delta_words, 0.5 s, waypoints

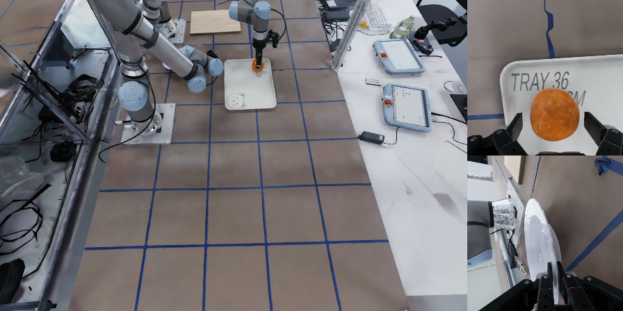R -270 936 1083, -56 51 65, 33 86 -39, 7. L 114 948 1099, -1 100 0, -2 0 -100, 82. Camera 1003, -2 88 47, 100 2 0

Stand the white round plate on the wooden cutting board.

R right 70 up 70 away 120 cw 19 close 7 L up 46 tipaway 0
